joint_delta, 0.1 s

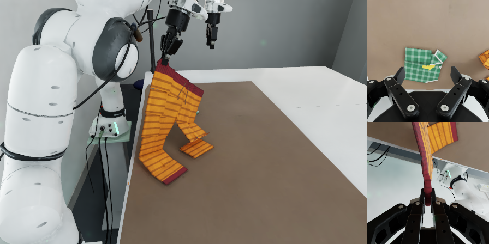R joints 23 20 37 -60 -1 54 41, 292 8 383, -36 -22 -91, 36 -93 9, 12. L joints -1 -5 -2 -95 -1 89 0, 526 411 342, -4 -1 -100, 1 -100 1, 88. Camera 297 -800 595, 7 87 -49, 100 -8 0

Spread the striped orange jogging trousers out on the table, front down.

R548543531631462364399488
